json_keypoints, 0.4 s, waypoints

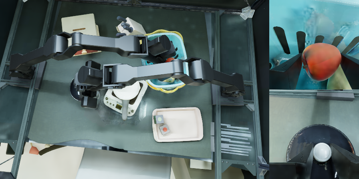R -65 177 98, -3 72 -70, 100 4 0, 21. L 87 -192 73, 9 -71 -70, -96 -24 12, 51. Camera -237 -57 859, 23 2 -97, 9 -100 0
{"right": {"points": [-60.9, 91.1, 181.3, -85.2, 176.3, 97.9, -44.4, 178.1, 97.8]}, "left": {"points": [76.8, -107.0, 157.5, 52.9, -200.4, 77.8, 121.3, -183.7, 69.2]}}

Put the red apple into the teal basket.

{"right": {"points": [-60.9, 91.4, 177.5, -97.8, 176.0, 94.0, -31.5, 178.9, 94.0]}, "left": {"points": [77.4, -112.1, 141.9, 47.4, -206.4, 62.2, 127.7, -186.5, 52.0]}}
